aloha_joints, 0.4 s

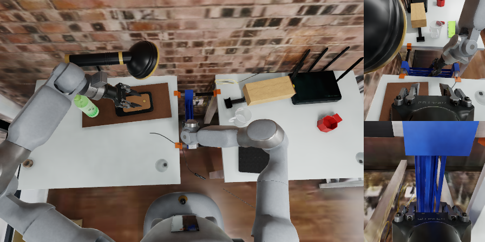R joints 10 78 -98 78 -42 -7 -46, 562 -56 -72, 50 0 -87, 1 100 0, 46. L joints 143 34 -99 -79 -53 15 66, 547 168 282, 6 -64 -76, -100 -6 -3, 45. Camera 168 5 1148, 31 -1 -95, -4 -100 0
[2.495, 0.595, -1.727, -1.371, -0.927, 0.262, 1.157, 0.44, 0.176, 1.356, -1.718, 1.353, -0.727, -0.129, -0.794, 0.45]

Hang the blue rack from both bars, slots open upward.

[2.495, 0.595, -1.727, -1.371, -0.927, 0.262, 1.157, 0.45, 0.117, 1.347, -1.675, 1.316, -0.786, -0.109, -0.801, 0.00]
